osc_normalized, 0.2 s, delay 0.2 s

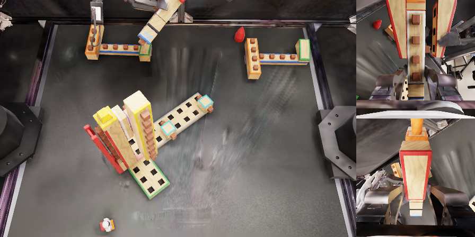R 262 -11 287, 40 41 -82, -36 -75 -56, 31. L 255 42 235, -23 -87 -44, -59 -24 77, 31. Camera -254 2 729, 41 0 -91, 1 -100 0

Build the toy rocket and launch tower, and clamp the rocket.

[0.007, 0.006, -0.007, 0.000, 0.000, 0.000, 1.00, 0.000, 0.000, 0.000, 0.000, 0.000, 0.000, 1.00]
